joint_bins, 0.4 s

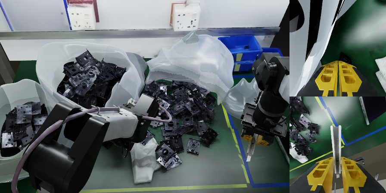R joints -3 84 75 -81 1 25, 242 -242 160, 0 -1 -100, -46 -89 1, 15. L joints -31 105 58 -28 -38 -2, 354 144 36, 49 44 -75, -24 -76 -60, 0. Camera -132 55 776, 65 -2 -76, -4 -100 0

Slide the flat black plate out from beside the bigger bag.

128 128 128 128 128 128 0 131 134 127 136 129 130 0
